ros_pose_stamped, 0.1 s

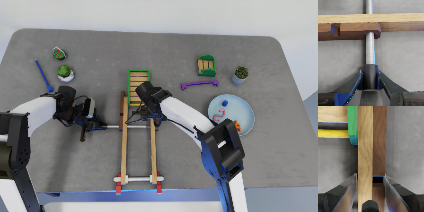R 405 -45 16, 26 0 -97, 4 -100 1, 32. L 358 157 16, 0 -71 -71, -100 -1 1, 20. Camera 3 -1 842, 48 -7 -88, -1 -100 8
right_pose: {position: {x: 0.4046, y: -0.0451, z: 0.0160}, orientation: {x: 0.991, y: 0.019, z: 0.131, w: 0.002}}
right_gripper: {position: 0.0323}
left_pose: {position: {x: 0.3575, y: 0.1569, z: 0.0162}, orientation: {x: 0.659, y: -0.648, z: 0.268, w: 0.272}}
left_gripper: {position: 0.0198}

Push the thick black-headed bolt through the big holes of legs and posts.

right_pose: {position: {x: 0.4040, y: -0.0433, z: 0.0161}, orientation: {x: 0.991, y: 0.019, z: 0.129, w: -0.003}}
right_gripper: {position: 0.0317}
left_pose: {position: {x: 0.3573, y: 0.1511, z: 0.0160}, orientation: {x: 0.659, y: -0.648, z: 0.267, w: 0.274}}
left_gripper: {position: 0.0000}
